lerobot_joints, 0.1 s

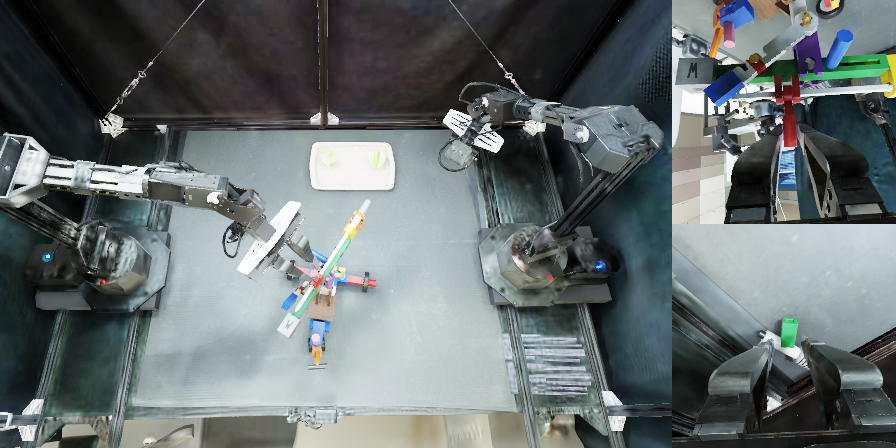R joints -72 5 36 3 44 -128, 318 -361 45, 8 5 -100, 57 81 9, 23. L joints -1 -8 21 -32 40 -129, -86 21 252, -36 -62 -70, 83 -56 7, 12. Camera -319 -5 974, 41 -2 -91, -2 -100 2
{"right_j1.pos": -72.5, "right_j2.pos": 4.9, "right_j3.pos": 35.8, "right_j4.pos": 3.2, "right_j5.pos": 43.7, "right_j6.pos": -128.2, "right_grip.pos": 38, "left_j1.pos": -0.7, "left_j2.pos": -7.6, "left_j3.pos": 20.6, "left_j4.pos": -31.6, "left_j5.pos": 39.9, "left_j6.pos": -128.5, "left_grip.pos": 19}

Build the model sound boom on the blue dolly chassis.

{"right_j1.pos": -72.1, "right_j2.pos": 5.7, "right_j3.pos": 36.1, "right_j4.pos": 3.3, "right_j5.pos": 42.7, "right_j6.pos": -128.1, "right_grip.pos": 38, "left_j1.pos": -0.7, "left_j2.pos": -7.6, "left_j3.pos": 20.6, "left_j4.pos": -31.6, "left_j5.pos": 39.9, "left_j6.pos": -128.5, "left_grip.pos": 0}
